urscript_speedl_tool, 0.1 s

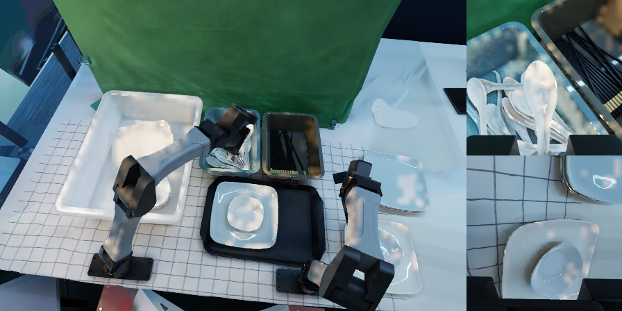R 429 831 240, 50 87 -2, 87 -50 0, 28. L 31 828 522, 37 78 51, 80 0 -60, 11. Camera 966, 2 86 51, 100 -3 0

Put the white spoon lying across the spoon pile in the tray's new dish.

speedl(in_tool([0.000, 0.000, 0.000, 0.00, 0.00, 0.00]), a=5) # right
rq_move(160) # right
speedl(in_tool([-0.104, 0.066, -0.059, -0.11, -0.20, 0.24]), a=5) # left
rq_move(231) # left
